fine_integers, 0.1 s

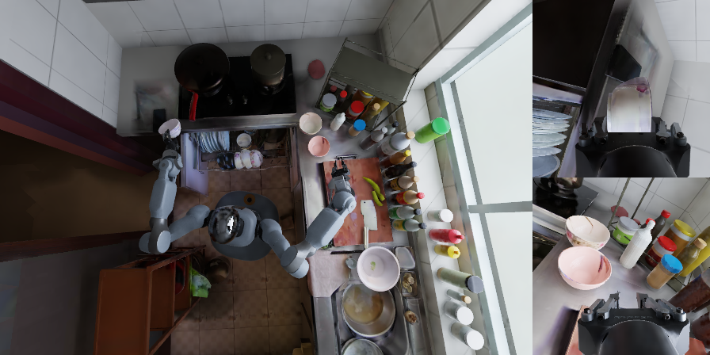R 451 -511 144, 82 4 -57, 33 -85 41, 27. L 430 454 113, 74 41 -53, 38 39 84, 64. Camera 62 -198 1366, 18 5 -98, 20 -98 -1
45101,-51101,14396,24965,7375,13228,2739,42972,45431,11347,10310,21074,10685,6441

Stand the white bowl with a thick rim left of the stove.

45106,-51093,14377,24968,7375,13241,2836,46781,51067,13216,10616,20814,11527,2332
